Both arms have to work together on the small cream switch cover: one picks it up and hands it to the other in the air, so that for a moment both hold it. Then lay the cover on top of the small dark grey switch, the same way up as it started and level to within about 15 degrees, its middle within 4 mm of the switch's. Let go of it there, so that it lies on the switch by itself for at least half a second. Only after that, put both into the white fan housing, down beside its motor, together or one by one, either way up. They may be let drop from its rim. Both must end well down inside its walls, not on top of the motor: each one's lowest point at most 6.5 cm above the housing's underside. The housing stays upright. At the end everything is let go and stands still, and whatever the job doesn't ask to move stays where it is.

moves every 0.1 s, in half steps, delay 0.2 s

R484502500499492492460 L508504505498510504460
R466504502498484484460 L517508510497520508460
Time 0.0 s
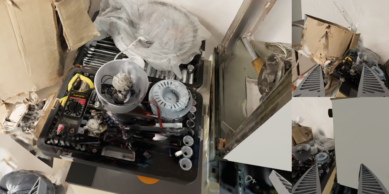C555 R586606286489536592599500512120e588556123 L457603273489535593593471522119e489557113

R447506504496476477460 L528508517497528510460e407522500
R439508506497472474460 L532512520495534510460e387524504
R437508507497470474460 L536516518493536511460
R439508508497468474477 L538512520493536511478
R441508510495468473493 L534512520495536512494
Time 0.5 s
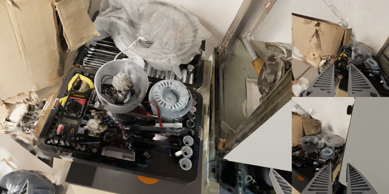C555 R573609287478543587592479534024e601563129 L462606276509539591598481498024e471562115

R443510510495470473500 L534512520495536513500
R446508512497470474500 L532514518495536513500
R450510515495470473500 L532514518495536512500
R452510517495470473500 L530514519493536511500
R457508522495470471500 L530512519493536513500e400502566
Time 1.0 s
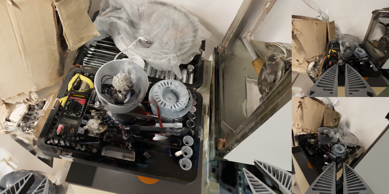C555 R560614288467556576573464558019e619577150 L470610280532546583594491468019e449567126

R461510524495470471500 L528512519495536513500e404494568
R469508529497470472500e557538681 L528514517495536513500
R471510531495470473500e537520659 L526514517495534513500
R476512536495472473500 L526512517495534513500
R476514536493474473500 L524512517495534513500
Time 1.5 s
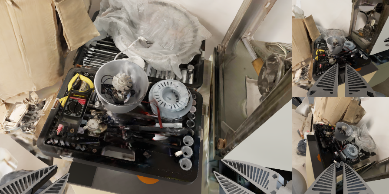C555 R550619290462568562547456577019e631588182 L477613284548554569583498444019e429567141

R476518536491474473500 L524512519495534513500
R472524533485472472500e484498651 L524510521495536513500
R479522544487470470500e505466663 L522506522497536514500
R494514558491474473500 L520506522497534514500
R496516554491476475500 L522504522497534514500
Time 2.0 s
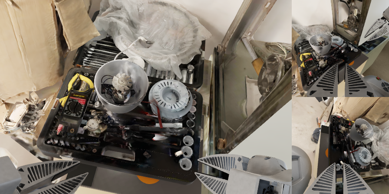C555 R542629294465584540512461591019e630587217 L486618287561564546559501420019e413559166

R500516558491478475500 L519502526497534514500
R498520556489476475500e486434611 L517498528498534516500
R504520561486476476500 L512494534500534516500
R501522562486476478500 L514490536500534514500
R504528555484478480500 L507484545503532512500
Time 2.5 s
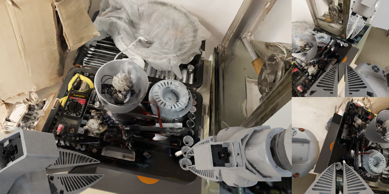C555 R543639302478596520484477596019e628574245 L494625287565574520531498405019e407550191

R505524549486482482500 L507478547505526511500
R504516541489486487500 L510478541505520507500
R503510532493488491500 L513484530504516504500
R503512525493492491500 L510490521502512504500e503478545
R504512517493494493500e481468530 L508492515502510504500e500470538
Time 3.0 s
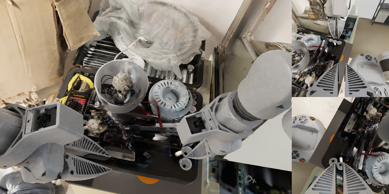C555 R544646310489599506469491595019e621564259 L497625292562579506512499401019e409548209

R500506516494494495500e485468527 L498486522504508504500
R502502520498494496500 L502492516502506502500
R500504514498496496500 L505496511502506502500
R501508506496496496500 L503498506502506502500e500474520
R501508506494496497500e490470519 L504500504500506502500e498468520
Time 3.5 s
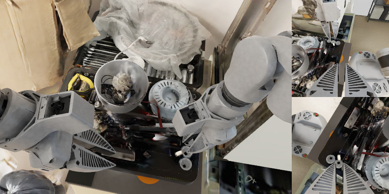C555 R545649313494600501465497594019e618559264 L498625293560580502505498400019e410545216

R501508506494496497500e491464523 L496488518504504502500
R500494520 L500490514
R497494512 L502496504
Le499490506
Le499490506
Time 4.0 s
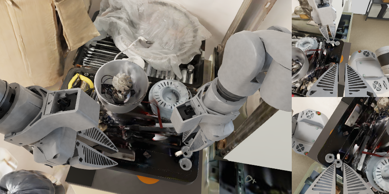C555 R546650314495600498463500593019e616555266 L498624294559581501503499400019e410542218

L497494506
hold
hold
hold
hold
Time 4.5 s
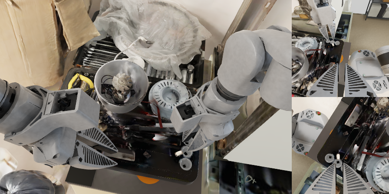C555 R546650314495600498463500593019e616556266 L498624295559581501503499400019e410541219

hold
R496512496
R493522491
R495520489
R499518494e497482510
R500520498e499474512
R499506514
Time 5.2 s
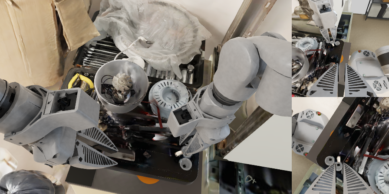C555 R545655311495600497463501593019e615556267 L498624295559581501503500400019e410541219

R497504508
R498506500
R500510498e497486508
R500514496e497484508
R499502510
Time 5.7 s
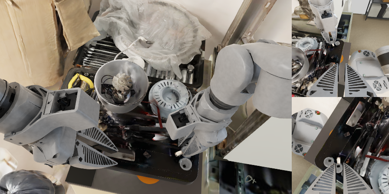C555 R545658312495600497463501593019e615553268 L498624295559581501503500400019e410541219

R499502506
R500506500
R500504498
R500504498e498492504
Re498490504
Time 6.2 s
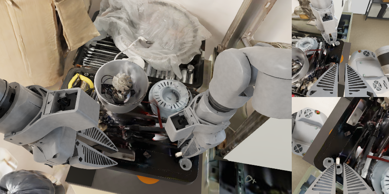C555 R544658313495600498463500593019e614551269 L498624295559581501503500400019e410541219

hold
hold
hold
hold
R500500500500498500495
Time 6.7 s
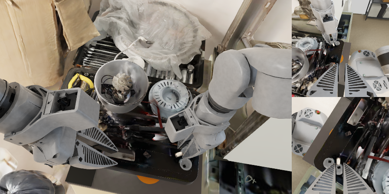C555 R544658313495600498463500593018e614550269 L498624295559581501503500400019e410541219

R500500500500498500495
R500498500500500500495
R502498500500500498495
R502500500500500498495
R502500500500500500495
R504500502500502500495
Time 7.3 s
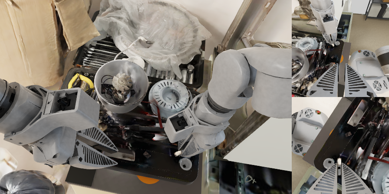C555 R544658312495600498462500592008e614550269 L498624295559581501503499400019e410541219

R504500500500500500495
R502500500500500500508
hold
hold
hold
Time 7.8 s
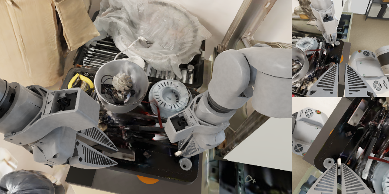C555 R544658313495600498462500593008e614550269 L498624295559581501503499400019e410541219

hold
R494472495500504500500
R489446491500506502500
R473434485499512506500
R464440476499518510500 Le499482506
R468454476499518510500 Le499478508
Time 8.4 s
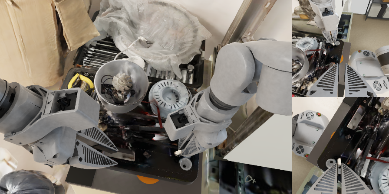C555 R542650310493600497466500594008e615549270 L498624295559581501503499400019e410541219

R467468470497520512500 L511496509502502502500
R458474461496524518500e513518487 L529504507502506502500
R458484459496526522500 L544514507500508504500
R466492464496526522500 L548518505499508506500
R485504472497516512500 L532510503e513494530
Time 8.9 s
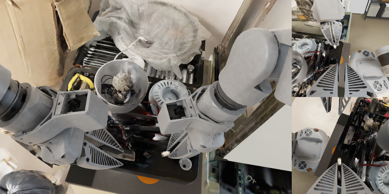C555 R529639303476597499487497599008e618551267 L504627295558582498499499400019e411540224

R491510473495512510500 L528508503e511490525
R484502480497514514500 L529502513504502502500
R488506481497516514500 L534508506502504502500
R496508481497510508500e518510484 L520506504
R498508484497506506500e519500488 L514508503500502502500
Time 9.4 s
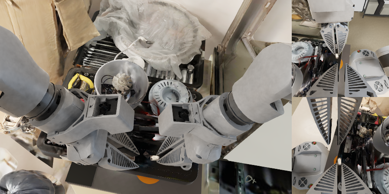C555 R524639299465594501499498600008e622558262 L511629295556583497496499400019e415541230

R494500495499506508500 L512512505e508488519
R492498497499506510500 L512512503e508484519
R495504491499504508500 L509498511
R495502491499504506500 L509500507502502502500
R493500493499504506500 L512504501
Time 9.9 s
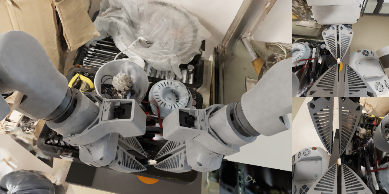C555 R523640297459591502504500600008e626560258 L515632296555583496495499400019e417540234

R493500493499504506500e515494494 L510506501
R493502493499504506500e515492494 L506508501
R498498502 L504508502
L500506502e501488506
L498504502e499488506
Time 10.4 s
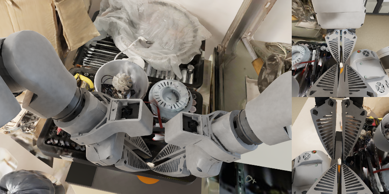C555 R522641296456590503507500600008e628561256 L517633295555583495493499400019e418540235

L497494508
L500496504
hold
hold
hold
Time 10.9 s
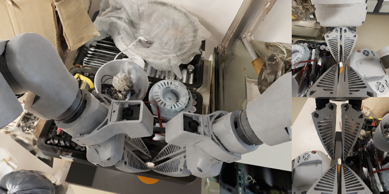C555 R522640296455589503507500600008e629561256 L517633296554584496494499400019e418539236

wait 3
L504504500
L508510501
L508512499
L506514497
L504512498
L504514498
L504516500
L504512498e503492508
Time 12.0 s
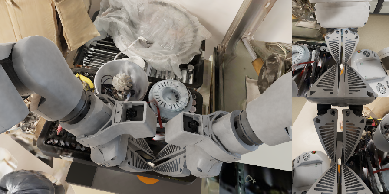C555 R522640296455589503507500600008e629561256 L519635296555584496494499400019e419540237

L502508498500502500495e501490506
L500498502500502500495
L498500500500500500495
L500502496500500500495
L500502496500500500495
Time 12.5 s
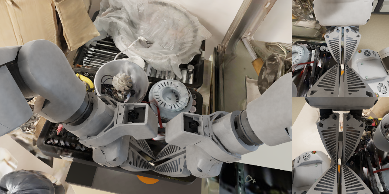C555 R522641296455589503507500600008e629561256 L519636297555584496493500400013e419539238

L500502498500500500495
L500502498498500500495
L500502498498500500495
L500504498500500500508
hold
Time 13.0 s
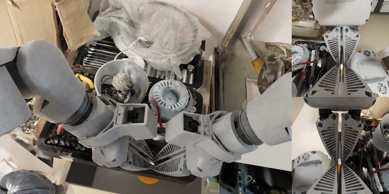C555 R522640296455589503507500600008e629561256 L519636296555584496494499400008e419539238

hold
hold
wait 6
R500500500500500500514
R500500500500500500512
R500500502500500500507
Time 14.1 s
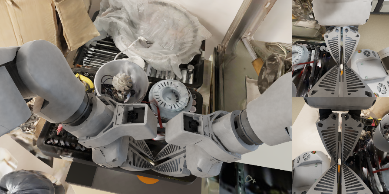C555 R522640296455589503507500600013e629561256 L519636296555583496494500400008e419539238

L500502496
hold
R502500504
R520484502500504500500
R538468500
R557460498500512496500 L494506499500492498500
R567460493501518494500 L490508503503482492500
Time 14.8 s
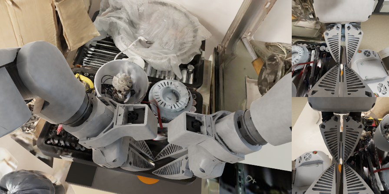C555 R524637295455589503508501600019e631559255 L519636296555583496494500400008e418540236

R557478492501514494500 L488508499501482492500
R560484488499516494500e534472484 L482516496501480492500
R566476485497522492500e536466482 L482516500503472488500
R561476498501520492500 L483516494501476490500
R561478498503522492500 L483518492501478490500
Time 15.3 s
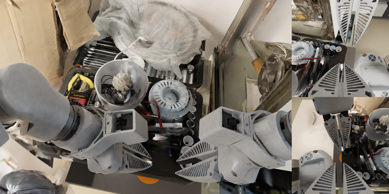C555 R537629291459591507522502597019e639554251 L517638298561579510511503401008e414541229

R562480488499524492500 L488514499503476488500
R560488486499520490500e528464483 L487516495503478488500
R537496496501510494500e521464490 L486516497503474486500
R512488515504504498500 L484518498504466484500
R505494513 L485524494504464484500
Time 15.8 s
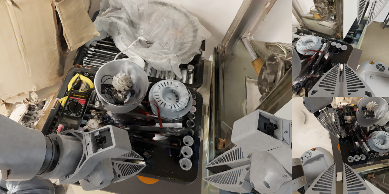C555 R549625288465593513537501593019e644548247 L513641299565572526532505405008e409542217

R504500504 L485524494504464482500
R504502500 L489524493504466484500e495520457
R504502500e508480499 L491524491503472486500e498524466
R504504500e508478497 L500528482499478488500
R500488514 L499516490499488494500
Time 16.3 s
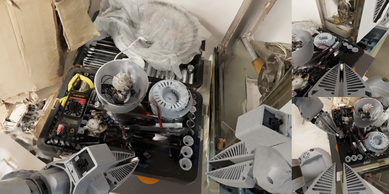C555 R549625287466593512537502593019e645546247 L510645300562561549559504420008e407544208

R503494508 L498508496501490494500
R504500502 L498508500503486492500
R504502502 L498514498501482492500
L498514498501482492500
R504502502e506484497 L502510498501488492500
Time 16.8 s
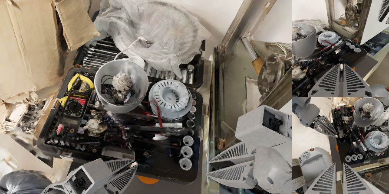C555 R549624289465593513537500593019e646543247 L509648299559557557569501428008e407547204

R504502502e506484497 L502506498501494494500e503516488
R500490514 L498504502e501510490
R501496508 L501506494
R504500504
R504502502
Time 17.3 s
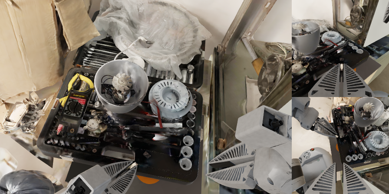C555 R549624289465593513537500593019e646541247 L510650299558554561573499432008e408550203

L498500504
R502502502 L498500504
R502502502
R502502502
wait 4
L513500513
L523502527
L527506533
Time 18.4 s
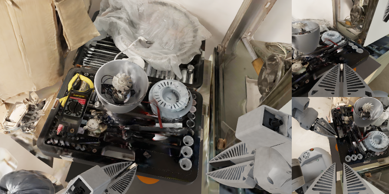C555 R549624289466593514537500593019e646541247 L511650300558554561573499432008e409552204

L525508531
L516506522
L512508517
L510510515
L511510511
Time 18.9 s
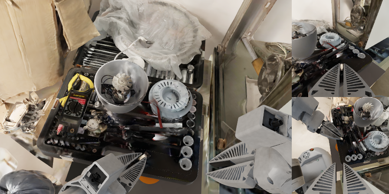C555 R549624289466593514537500593019e646541247 L516650306558553561573499432008e411557206

L509510509e510520501
L505510509e508518499
L506518499
L504518498
L504516500
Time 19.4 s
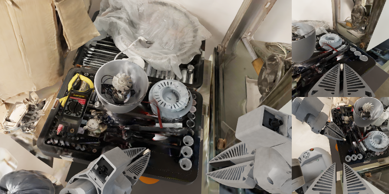C555 R549624289466593514537500593019e646541247 L518652309558553562573499432008e413561208

L504516500
L502510498
L500506498
L498506496
L498506496
